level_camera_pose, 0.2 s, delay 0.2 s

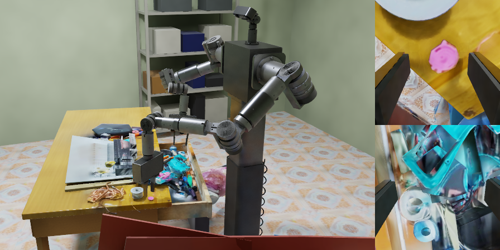R -41 832 1988, -10 97 -23, -99 -11 -5, 61. L -161 817 1426, -1 100 0, 54 1 84, 40. Camera 855, 0 34 94, 100 0 0
R490708747490597477401489495061 L460704607499600500554501584040

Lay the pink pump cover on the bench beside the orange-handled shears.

L462706605500600500550500587040
